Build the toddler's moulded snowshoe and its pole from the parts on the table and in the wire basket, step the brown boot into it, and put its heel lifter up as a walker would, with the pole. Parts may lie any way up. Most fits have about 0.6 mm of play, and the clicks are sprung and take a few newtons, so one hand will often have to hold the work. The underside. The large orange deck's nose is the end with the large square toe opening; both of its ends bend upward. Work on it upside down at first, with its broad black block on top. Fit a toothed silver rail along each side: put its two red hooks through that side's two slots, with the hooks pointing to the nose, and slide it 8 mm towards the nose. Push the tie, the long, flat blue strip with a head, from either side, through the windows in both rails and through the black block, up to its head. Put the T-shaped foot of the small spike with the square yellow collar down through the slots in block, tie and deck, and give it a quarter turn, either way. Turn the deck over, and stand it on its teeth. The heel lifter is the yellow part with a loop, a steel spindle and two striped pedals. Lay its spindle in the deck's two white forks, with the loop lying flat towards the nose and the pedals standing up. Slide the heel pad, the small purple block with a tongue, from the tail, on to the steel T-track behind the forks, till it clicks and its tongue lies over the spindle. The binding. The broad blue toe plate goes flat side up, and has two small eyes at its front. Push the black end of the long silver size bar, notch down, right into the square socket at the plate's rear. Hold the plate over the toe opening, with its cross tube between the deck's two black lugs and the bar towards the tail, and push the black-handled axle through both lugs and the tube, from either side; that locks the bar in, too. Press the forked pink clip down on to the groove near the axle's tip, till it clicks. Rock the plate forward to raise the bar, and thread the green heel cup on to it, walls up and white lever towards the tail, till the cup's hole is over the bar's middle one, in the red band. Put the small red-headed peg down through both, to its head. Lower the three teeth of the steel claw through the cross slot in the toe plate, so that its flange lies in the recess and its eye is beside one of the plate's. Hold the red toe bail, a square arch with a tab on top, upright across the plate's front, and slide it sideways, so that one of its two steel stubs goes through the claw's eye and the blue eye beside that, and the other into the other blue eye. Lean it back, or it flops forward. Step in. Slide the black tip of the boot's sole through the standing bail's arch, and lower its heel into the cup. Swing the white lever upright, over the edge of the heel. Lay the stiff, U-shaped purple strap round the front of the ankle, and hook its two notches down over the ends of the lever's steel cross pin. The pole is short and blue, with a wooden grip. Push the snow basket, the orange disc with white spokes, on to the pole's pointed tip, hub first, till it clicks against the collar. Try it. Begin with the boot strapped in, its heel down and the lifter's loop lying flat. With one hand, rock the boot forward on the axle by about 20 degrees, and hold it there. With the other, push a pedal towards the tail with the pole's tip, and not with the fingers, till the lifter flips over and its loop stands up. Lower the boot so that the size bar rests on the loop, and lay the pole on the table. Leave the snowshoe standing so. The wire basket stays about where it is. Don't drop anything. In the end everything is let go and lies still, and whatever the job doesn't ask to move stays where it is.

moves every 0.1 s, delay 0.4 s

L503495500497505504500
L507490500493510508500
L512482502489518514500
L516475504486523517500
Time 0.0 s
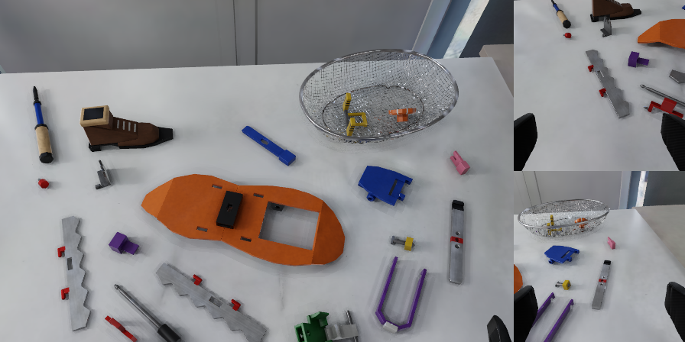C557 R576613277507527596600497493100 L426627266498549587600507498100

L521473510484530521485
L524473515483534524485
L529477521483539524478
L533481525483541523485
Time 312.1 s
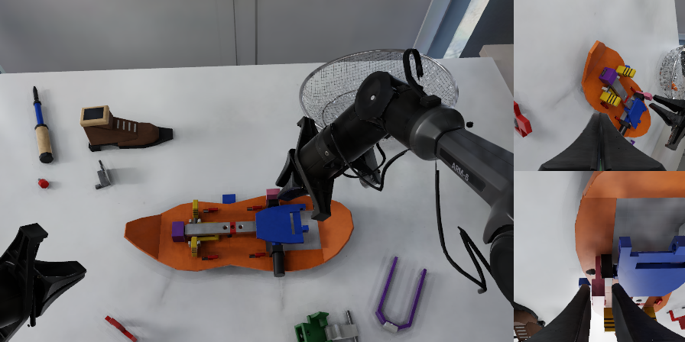C557 R510638332450587497508501400019 L446622294546567558542426552000

R493495465519450492510
R495494467519450492507
R497494468518450493508
R498494469518449493505
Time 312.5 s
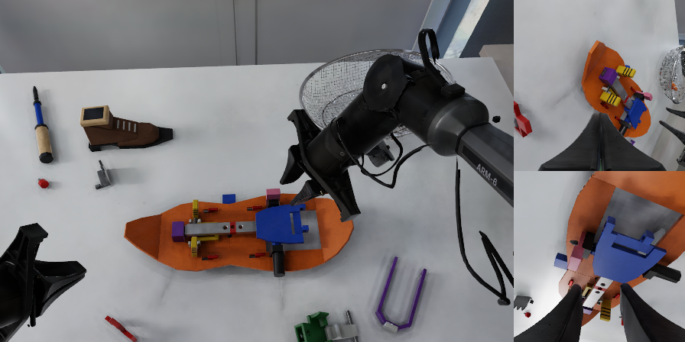C557 R511631325456590495545517412031 L446622294546567558542426552000

R500494469517449494500
R501494469516449494500
R502494471515449494500
R503495472515448494500
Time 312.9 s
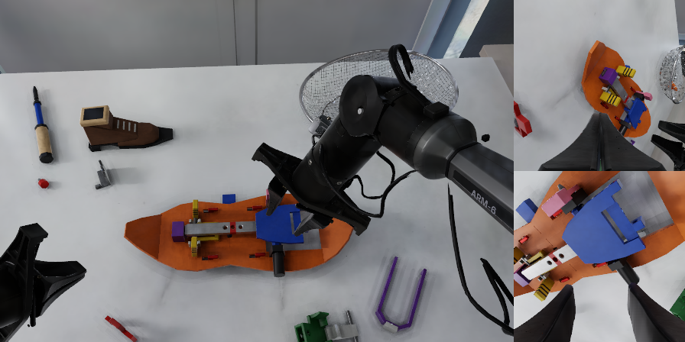C557 R509630314466594492585527454042 L446622294546567558542426552000

R504495472514448494500
R505495472513448494500
R506496473512448494500
R506496475512448494500
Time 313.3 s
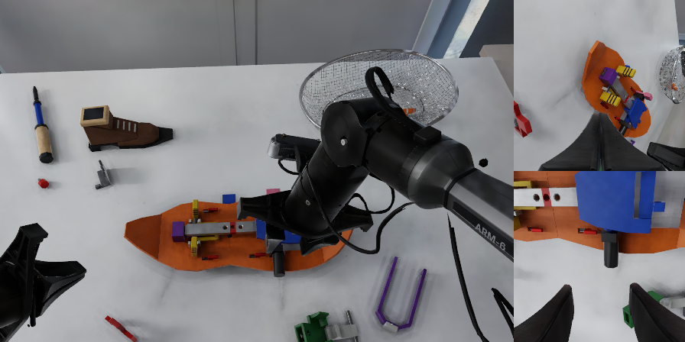C557 R509630304476597491596525511044 L446622294546567558542426552000

R507496476511448494500
R508496477510447494500
R509497478509447494500
R509498479509447494500
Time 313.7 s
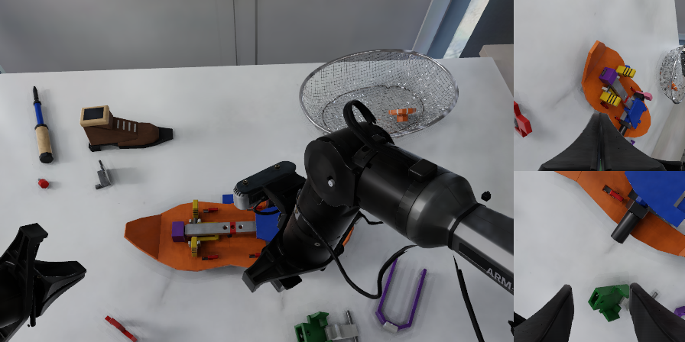C557 R511630294486599492575516564044 L446622294546567558542426552000

R508504483508453495500
R507510487507459496500
R504521494505474498500
R501529498503487500500
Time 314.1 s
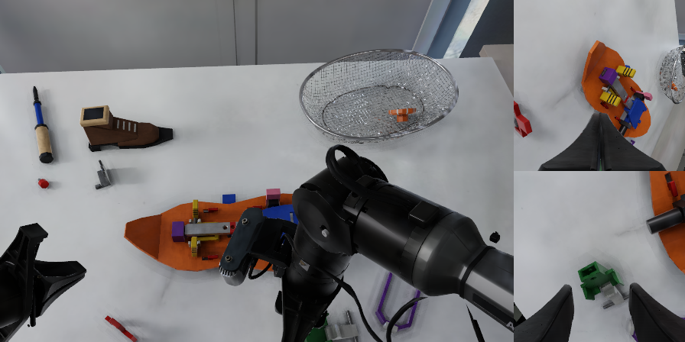C557 R513630285495600495527506596044 L446622294546567558542426552000

R499521502502495501500
R498511503
R498503502
hold
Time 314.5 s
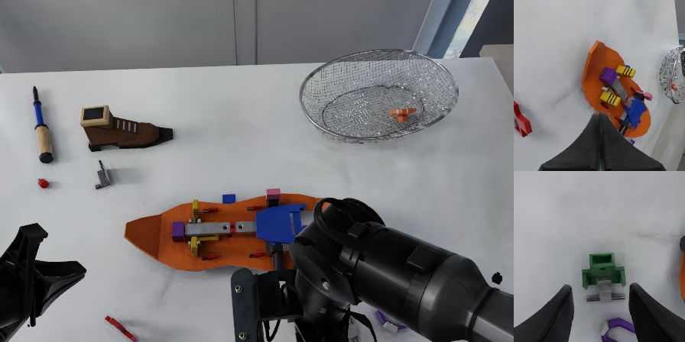C557 R516635280500600499487501599044 L446622294546567558542426552000

hold
hold
hold
R501509502
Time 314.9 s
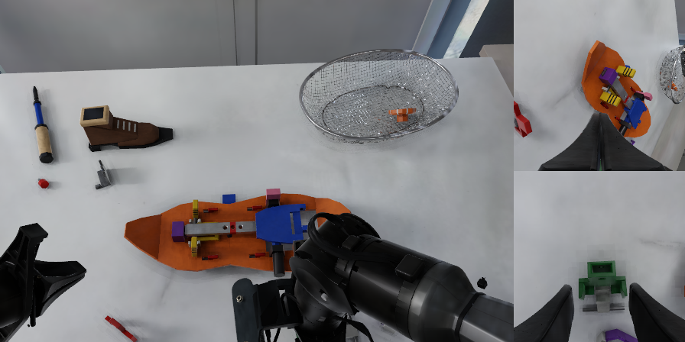C557 R516639281499600500485500599044 L446622294546567558542426552000

R501517503
R501521503
R501516502
R501512502
R500510501
R500510501
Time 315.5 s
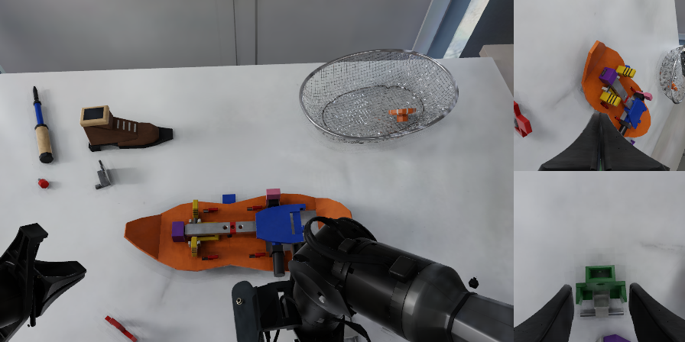C557 R516642281499600500484500599044 L446622294546567558542426552000

R500507501
R500506500
R501507500
R501508500
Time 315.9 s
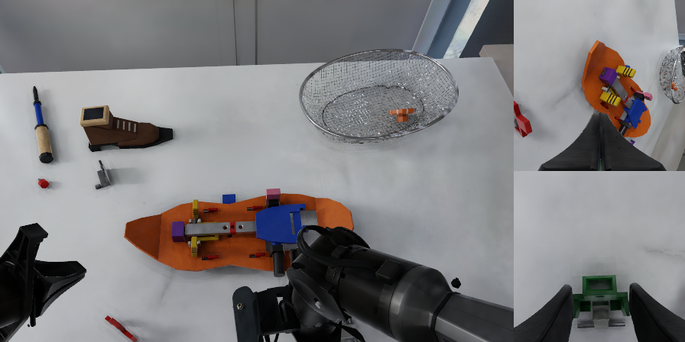C557 R516646281499600500483500599044 L446622294546567558542426552000

R500507500
R500506500
R500503500500500500460
R501501500500500500460
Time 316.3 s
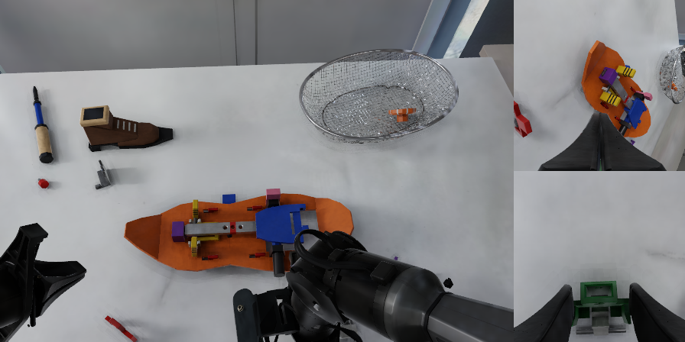C557 R516649281499600500483499599044 L446622294546567558542426552000

R501500500500500500471
R501500500500500500474
R501500500500500500474
R500500500500500500474
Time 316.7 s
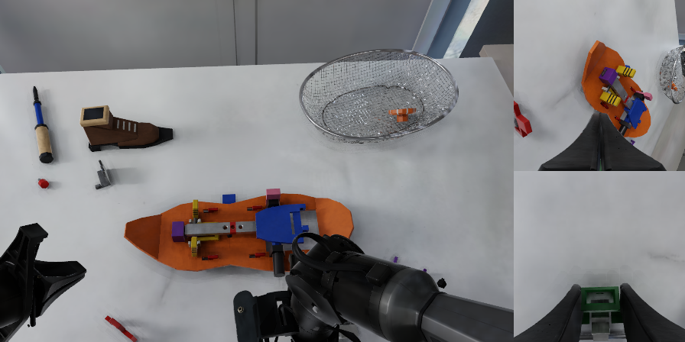C557 R516650281499600500484499599028 L446622294546567558542426552000

R501486501 L499500498
R501471501 L498499496
R499454500499505501490 L504496499502507503500
R496442500497510503490 L510495502504514507500
R491458499492526508490 L517491507509524512514
R487477498488540511490 L522490511512532516506
R484492497484550513490 L528490513514539520518
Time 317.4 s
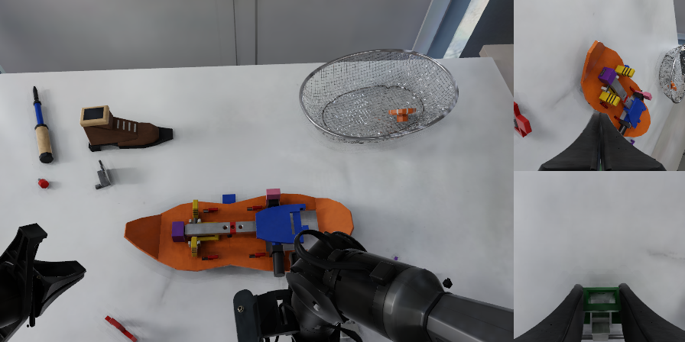C557 R516648281499600500483500599027 L446621294546567558543426552000

R481496499482553513490 L531491514516543522514
R480498504481553513490 L532493514517545522531
R479498507480553512490 L532494513518545522522
R480498511480552511490 L532496512519545522532
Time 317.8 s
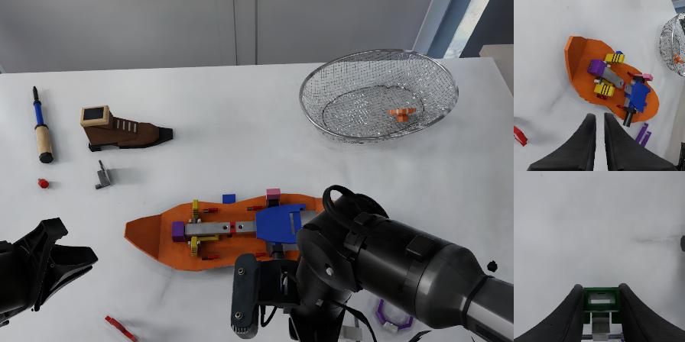C557 R514636281492599493509507599027 L451617297552568552564429530010

R481497513479552511490 L533497511520545521522
R483496516478552511490 L533499511520546521516
R484496519477552511490 L534500511520546520506
R486495523475551510490 L534501510520546520500
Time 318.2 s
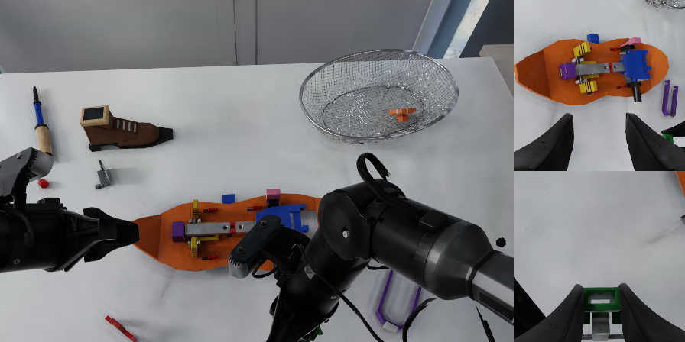C557 R508636282474595483559529575027 L461614302556573538582447480047

R488495525475551510490 L535503509520545520500
R490494528474550511490 L536504508521545519500
R492493530474550512490 L536505508521545519500
R495493533473549512490 L535507508520543518500
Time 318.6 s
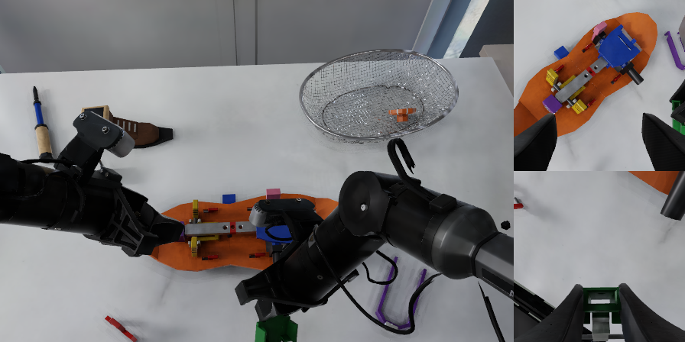C557 R503636286455588482584548524027 L472612307555579526568475431068

R498493534472549512490 L535509507519541517500
R502494536471548513490 L529520506512527511500
R505494538471548514490 L523530505505514506500
R508495537472545514490 L512525504501504502500
